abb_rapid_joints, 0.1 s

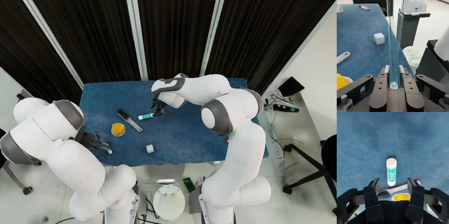R joints 2 31 26 -120 42 148 19, 496 93 80, -13 55 -83, -97 -25 -1, 50. L joints 35 17 10 -140 -30 100 123, 259 357 103, -19 -84 -51, -98 20 4, 16. Camera -89 13 1160, 47 -1 -88, -1 -100 1
T_ROB_R: MoveAbsJ [2.4,30.7,25.6,-120.1,41.8,148.0,18.9], vmax, fine, tool0;
T_ROB_R: g_MoveTo 49.9;
T_ROB_L: MoveAbsJ [34.9,17.3,9.9,-140.0,-29.9,100.0,122.6], vmax, fine, tool0;
T_ROB_L: g_MoveTo 16.3;

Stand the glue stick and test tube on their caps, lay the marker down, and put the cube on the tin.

T_ROB_R: MoveAbsJ [2.4,32.8,25.6,-118.2,42.4,148.1,19.1], vmax, fine, tool0;
T_ROB_L: MoveAbsJ [35.1,19.0,9.3,-137.5,-30.9,98.4,124.0], vmax, fine, tool0;
T_ROB_L: g_MoveTo 0.1;
